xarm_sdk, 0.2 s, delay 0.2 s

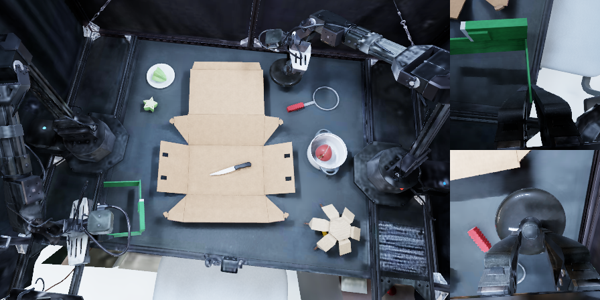R 314 -136 68, -2 15 -99, 100 -2 -2, 25. L -273 328 109, -4 -42 -91, -95 -25 16, 3. Camera -243 30 897, 29 2 -96, 10 -99 1
right.set_servo_cartesian([313.5, -135.6, 68.1, -178.7, -8.6, 88.9])
right.set_gripper_position(327)
left.set_servo_cartesian([-273.4, 327.6, 109.2, 169.9, -23.0, -71.2])
left.set_gripper_position(36)

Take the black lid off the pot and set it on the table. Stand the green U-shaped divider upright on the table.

right.set_servo_cartesian([314.1, -135.0, 76.7, -179.4, -9.5, 89.2])
right.set_gripper_position(0)
left.set_servo_cartesian([-280.8, 340.8, 83.3, 174.9, -36.3, -82.3])
left.set_gripper_position(0)
